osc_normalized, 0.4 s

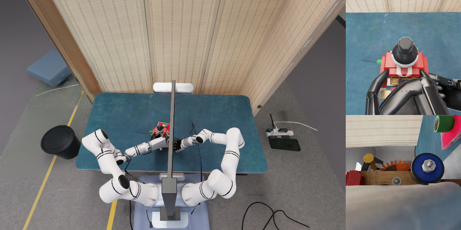R 393 18 131, 68 73 1, -1 1 -100, 47, tips -27 90 128, -43 128 148, -35 73 84, -48 74 69, -61 80 56. L 380 70 236, 69 -4 -73, -5 -100 1, 61, tips 32 82 125, 52 136 140, 44 73 82, 57 75 69, 70 80 55. Camera -156 -2 1303, 54 -1 -84, -1 -100 1

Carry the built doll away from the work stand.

[0.007, 0.000, 0.004, 0.004, 0.003, -0.009, 1.00, 0.000, 0.000, 0.000, 0.000, 0.000, 0.000, 0.000, 0.000, 0.000, 0.000, 0.000, 0.000, 0.000, 0.000, 0.000, 0.027, -0.002, 0.001, 0.000, 0.000, 0.000, 0.70, 0.000, 0.000, 0.000, 0.000, 0.000, 0.000, 0.000, 0.000, 0.000, 0.000, 0.000, 0.000, 0.000, 0.000, 0.000]
